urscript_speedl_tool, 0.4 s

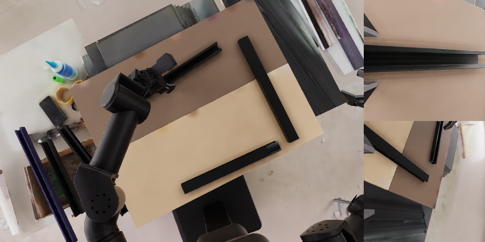R 492 702 143, -62 58 52, 64 0 77, 75. L -78 875 197, 42 87 27, 54 0 -84, 62. Camera 919, -3 100 4, 100 3 0

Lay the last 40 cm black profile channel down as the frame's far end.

speedl(in_tool([0.000, -0.001, 0.001, 0.00, 0.00, 0.00]), a=5) # right
rq_move(76) # right
speedl(in_tool([-0.004, -0.003, 0.004, 0.01, -0.01, 0.01]), a=5) # left
rq_move(105) # left
